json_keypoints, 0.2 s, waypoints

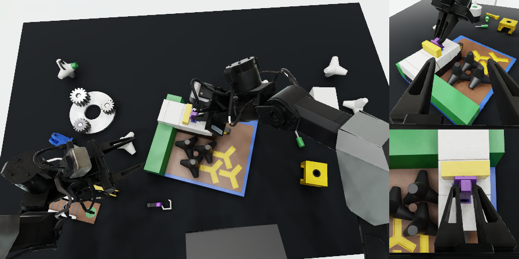R 452 18 105, 23 68 -70, 94 -33 -1, 12. L 346 162 178, 37 -92 -10, -93 -37 -3, 53. Camera 230 41 677, 30 -2 -95, -7 -100 0
{"right": {"points": [424.6, -63.0, 189.3, 437.4, 23.3, 105.4, 467.3, 12.8, 105.2]}, "left": {"points": [301.5, 272.7, 190.1, 312.1, 148.4, 177.4, 379.7, 175.2, 179.5]}}

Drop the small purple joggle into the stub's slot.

{"right": {"points": [424.3, -65.1, 179.1, 442.8, 19.3, 95.3, 461.7, 12.8, 95.4]}, "left": {"points": [300.0, 271.4, 189.6, 311.3, 146.8, 177.9, 380.0, 175.1, 179.2]}}
